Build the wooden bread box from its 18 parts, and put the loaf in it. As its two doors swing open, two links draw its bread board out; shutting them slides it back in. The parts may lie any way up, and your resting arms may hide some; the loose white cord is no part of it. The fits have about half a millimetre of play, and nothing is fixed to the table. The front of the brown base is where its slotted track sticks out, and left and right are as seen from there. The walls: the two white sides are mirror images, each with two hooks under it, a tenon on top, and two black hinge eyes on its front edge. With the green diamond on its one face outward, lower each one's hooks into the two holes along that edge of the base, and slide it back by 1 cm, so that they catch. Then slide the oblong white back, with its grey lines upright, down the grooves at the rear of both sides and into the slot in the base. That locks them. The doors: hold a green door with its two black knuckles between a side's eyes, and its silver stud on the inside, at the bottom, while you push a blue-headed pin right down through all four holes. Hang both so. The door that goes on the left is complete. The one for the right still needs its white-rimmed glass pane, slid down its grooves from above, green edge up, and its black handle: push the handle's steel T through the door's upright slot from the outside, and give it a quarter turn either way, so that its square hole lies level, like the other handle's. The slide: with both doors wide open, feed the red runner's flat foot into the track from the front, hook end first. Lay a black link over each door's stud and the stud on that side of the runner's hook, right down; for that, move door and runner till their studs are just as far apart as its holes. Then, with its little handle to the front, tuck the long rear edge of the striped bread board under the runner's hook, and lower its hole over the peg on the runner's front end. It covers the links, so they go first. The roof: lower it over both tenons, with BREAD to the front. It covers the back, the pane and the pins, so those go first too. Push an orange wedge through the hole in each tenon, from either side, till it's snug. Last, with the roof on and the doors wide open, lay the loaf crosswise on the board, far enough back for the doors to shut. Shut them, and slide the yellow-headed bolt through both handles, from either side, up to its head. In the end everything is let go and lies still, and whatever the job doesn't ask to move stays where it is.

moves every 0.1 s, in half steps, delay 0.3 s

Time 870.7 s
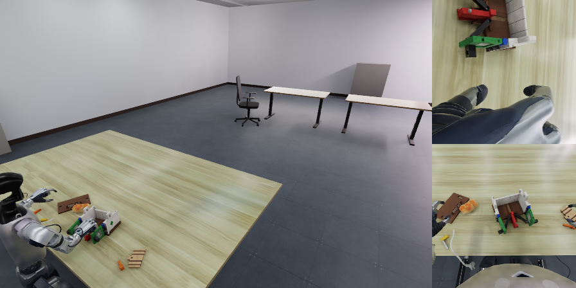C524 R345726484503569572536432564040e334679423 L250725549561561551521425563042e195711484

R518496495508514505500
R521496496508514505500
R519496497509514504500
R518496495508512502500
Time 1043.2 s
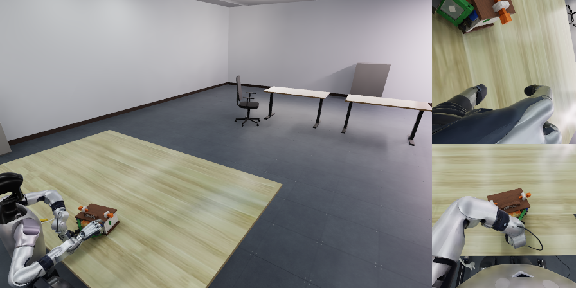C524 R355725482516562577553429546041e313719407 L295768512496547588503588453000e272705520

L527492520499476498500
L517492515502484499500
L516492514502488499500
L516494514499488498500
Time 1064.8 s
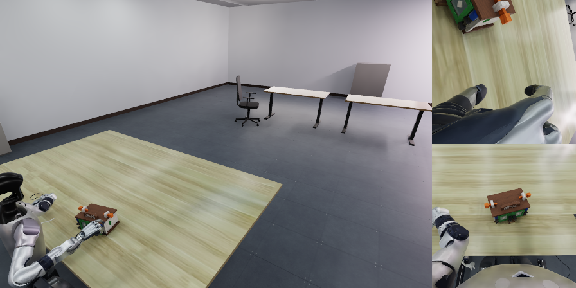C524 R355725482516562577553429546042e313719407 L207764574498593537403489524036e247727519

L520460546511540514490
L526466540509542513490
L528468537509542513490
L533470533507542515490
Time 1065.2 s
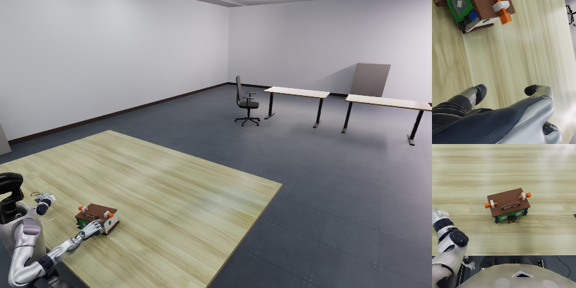C524 R355725482516562577553429546042e313719407 L211760583504591542413482546036e244729517

L537474528504542514490
L540480522502542515490
L542482518501542513490
L544486512501540513490e474508488
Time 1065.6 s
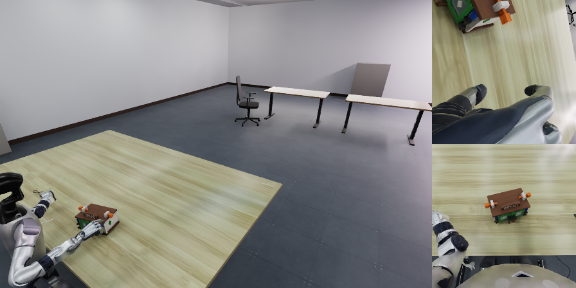C524 R355725482516562577553429546042e313719407 L217758588510591541429477567036e242731515

L546490509499540513490e475506490
L550494504498540511490
L554498499496542509490
L548500493496540509490
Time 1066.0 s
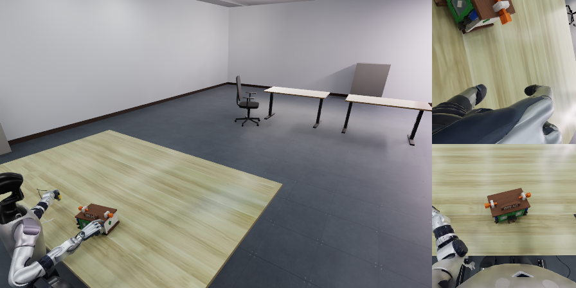C524 R355725482516562577553429546042e313719407 L225759589512593535450475583036e239733513

L546504490495538510490
L547506484494538509490
L545510481492538510490
L543512475491538508490
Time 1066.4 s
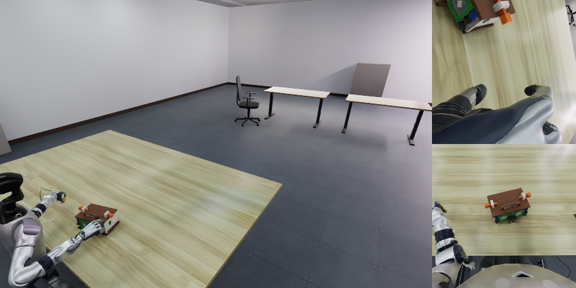C524 R355725482516562577553429546042e313719407 L235762586514596524477480595036e236735510

L542514473491538508490
L538512471491534508490
L530508473493530507490
L523504480496524505490e480498494
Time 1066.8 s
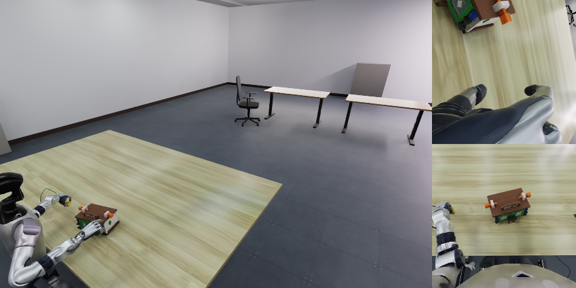C524 R355725482516562577553429546042e313719407 L243767581512599512499488599036e234736508

L512498492500512500490
L508496495500508500490
L507496493499508498490
L507496493500508500490
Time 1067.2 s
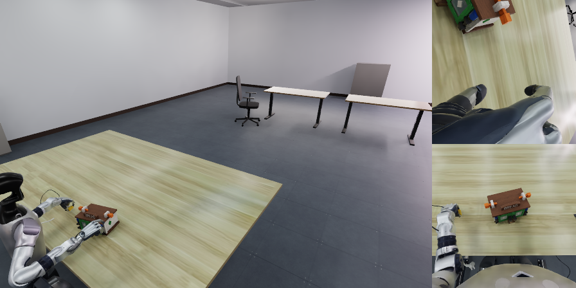C524 R355725482516562577553429546042e313719407 L249771575507600503518496598036e232736506

L505494497502508499490
L503494498502506499490
L502496496502506499490
L502494499502504499490
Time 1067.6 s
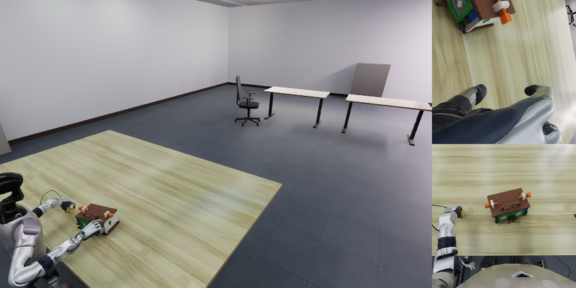C524 R355725482516562577553429546042e313719407 L251773573505600499525500597036e231736505

L501492502503504498490
L499488506
L495486508504498495490
L495484510504496495490
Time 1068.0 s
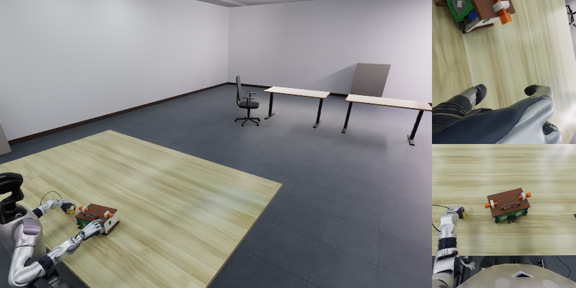C524 R355725482516562577553429546042e313719407 L252774570504600496530503595036e231736505

L493486512507496496490
L493486512507496496490
L494484513507496496490
L494488509505496497490
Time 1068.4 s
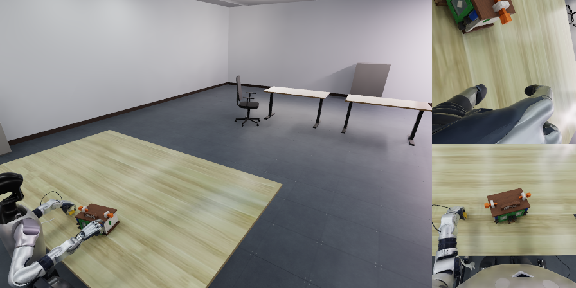C524 R355725482516562577553429546042e313719407 L253774570503600495531504595036e231736505

L495492508
L498494504
hold
hold
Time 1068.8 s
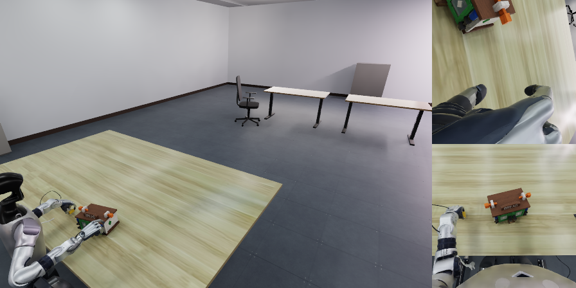C524 R355725482516562577553429546042e313719407 L252773571505600497530501595036e230736505

hold
hold
L500508500
L500514500
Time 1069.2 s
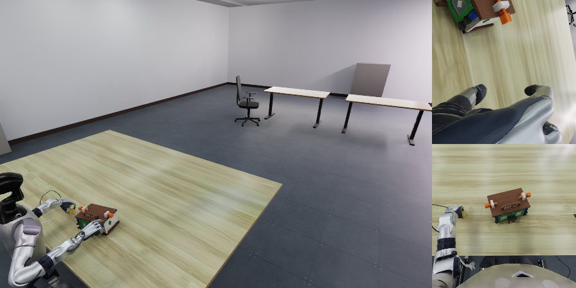C524 R355725482516562577553429546042e313719407 L252772571505600498530500596036e230736505

L500520500
L502518499
L504516500
L504518500
L503512501
L502508499
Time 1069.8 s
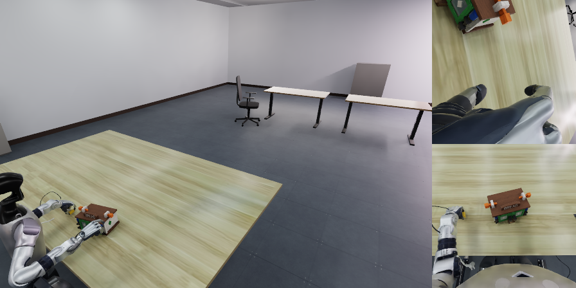C524 R355725482516562577553429546042e313719407 L252775571506600498529500596036e230736505

hold
hold
hold
hold
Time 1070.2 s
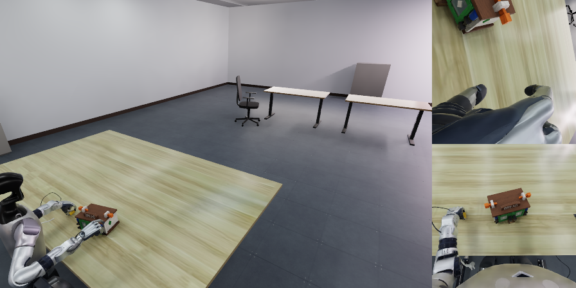C524 R355725482516562577553429546042e313719407 L252776571507600498529500596036e231736505

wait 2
L502502499500502500516
L502502499500502500516
L502502499500502500514
L499502498498500501505
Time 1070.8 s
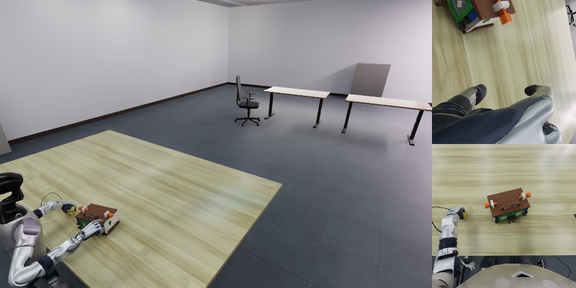C524 R355725482516562577553429546042e313719407 L252776571506600498529500596036e231736505

L499502498
hold
hold
hold
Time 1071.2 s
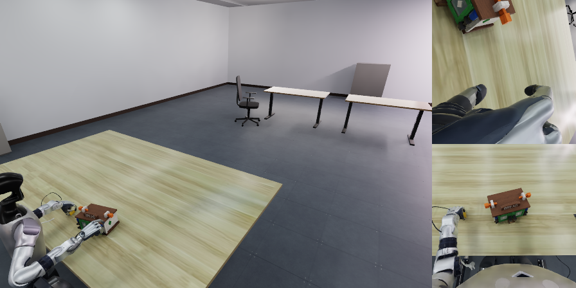C524 R355725482516562577553429546042e313719407 L252776572506600499529499596044e231736505

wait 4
L499484498
L499466498
L498446501
L498432508506500498500
L503446508511500510510
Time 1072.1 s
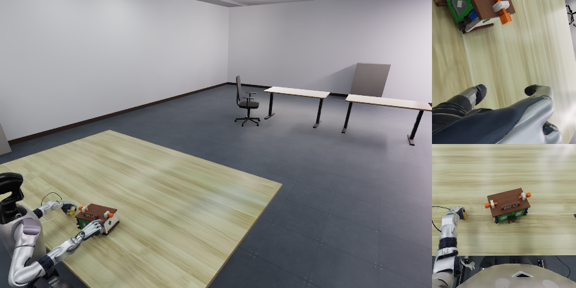C524 R355725482516562577553429546042e313719407 L252776571505600496530502595045e231736505

L506466506515498524510
L508484505518498536506
L509488506519498540500
L512488507521500541500
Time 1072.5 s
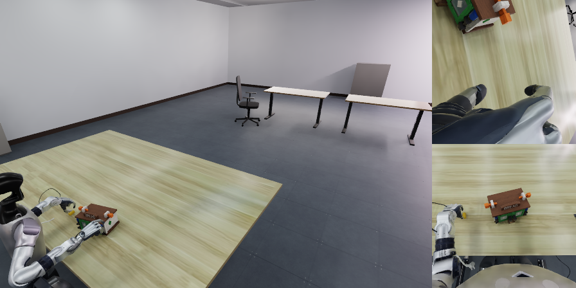C524 R355725482516562577553429546042e313719407 L252769570499600497530503595052e230736505

L512488507521500541500e506494513
L509492506519500540500e503490519
L509492506519500540500
L514496500518500539500
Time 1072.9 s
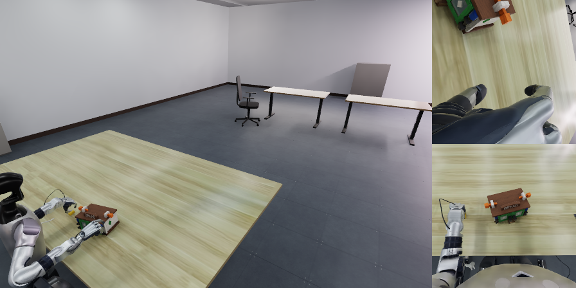C524 R355725482516562577553429546042e313719407 L254769569477597504530503595052e233737504

L509494504519500540500
L510492505520500542500e518484531
L509492506520500542500
L507496503514500526500
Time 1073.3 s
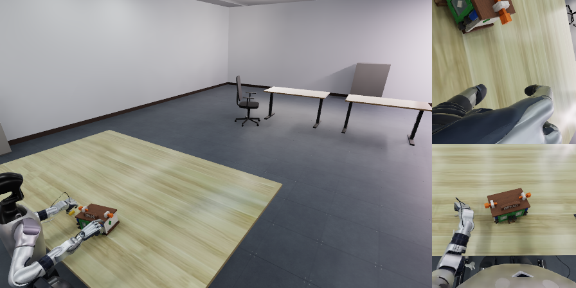C524 R355725482516562577553429546042e313719407 L255769569454588511529503596052e235736507

L504498500508500512500
L504494502
L504490507
L505490508505502497500
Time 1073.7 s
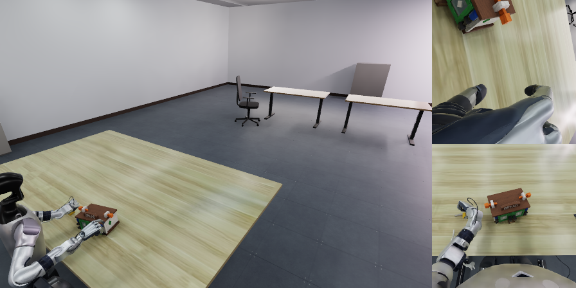C524 R355725482516562577553429546042e313719407 L256770569437575517529502596052e238734511

L505488508505502497500
L505490508
L504492507
L502494503
